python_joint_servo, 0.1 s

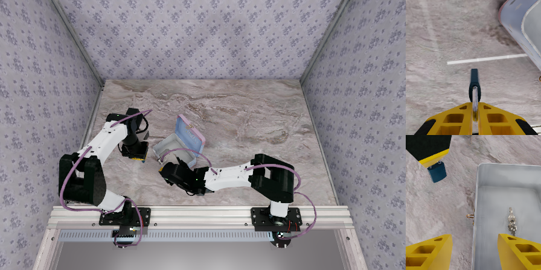R joints 77 105 60 4 28 19, 184 137 96, 60 55 -58, 69 -73 3, 39. L joints -9 85 60 -69 5 -4, 223 256 91, -9 -6 -99, -8 -99 7, 4. Camera -164 -8 945, 50 0 -86, 0 -100 0
right.servo_j([1.337, 1.829, 1.055, 0.068, 0.481, 0.339])
right.gripper.move(0.039)
left.servo_j([-0.154, 1.482, 1.052, -1.206, 0.084, -0.065])
left.gripper.move(0.004)

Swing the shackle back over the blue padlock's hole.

right.servo_j([1.345, 1.809, 1.083, 0.043, 0.505, 0.350])
right.gripper.move(0.040)
left.servo_j([-0.145, 1.455, 0.985, -1.101, 0.018, -0.202])
left.gripper.move(0.000)
